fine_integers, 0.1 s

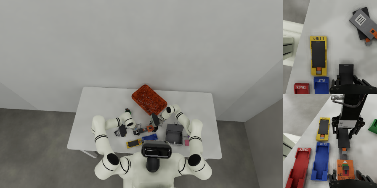R 347 -25 36, -12 41 -91, 96 29 0, 60. L 310 96 42, 5 -17 -98, 96 29 0, 39. Camera -90 48 1405, 48 1 -87, 0 -100 -1
34652,-2454,3571,-16464,-22234,-3675,6014,30965,9612,4192,17857,24040,-1580,3944

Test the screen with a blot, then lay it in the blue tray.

34884,-2107,5469,-16443,-22253,-3699,6113,31003,9666,4993,17754,23938,-1686,2854
